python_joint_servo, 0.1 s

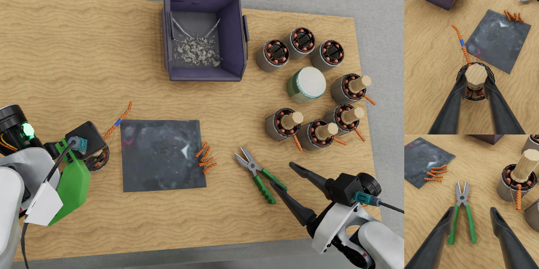R joints 7 -45 28 -10 30 4 1, 223 -158 61, 72 51 -47, 57 -82 0, 40. L joints -17 38 -24 -3 -34 -40 31, 266 125 94, 37 -70 -61, -88 -47 0, 19. Camera 161 202 712, 18 -33 -93, -10 -94 32
right.servo_j([0.119, -0.793, 0.491, -0.179, 0.528, 0.068, 0.026])
right.gripper.move(0.040)
left.servo_j([-0.302, 0.661, -0.423, -0.051, -0.585, -0.696, 0.537])
left.gripper.move(0.019)

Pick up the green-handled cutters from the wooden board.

right.servo_j([0.118, -0.799, 0.502, -0.167, 0.512, 0.086, 0.011])
right.gripper.move(0.041)
left.servo_j([-0.417, 0.687, -0.548, 0.022, -0.591, -0.773, 0.473])
left.gripper.move(0.007)
